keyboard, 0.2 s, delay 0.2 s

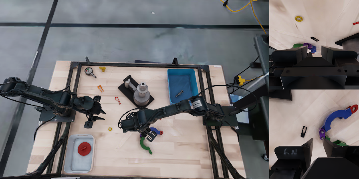R 37 966 187, -3 100 -2, 76 1 -66, 25. L -174 922 258, 68 72 -14, 19 1 98, 27. Camera 1031, 1 91 42, 100 -1 0

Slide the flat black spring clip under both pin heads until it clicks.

R> a9 f3 w6 k1 e4 j1 x1 L> f1 x1
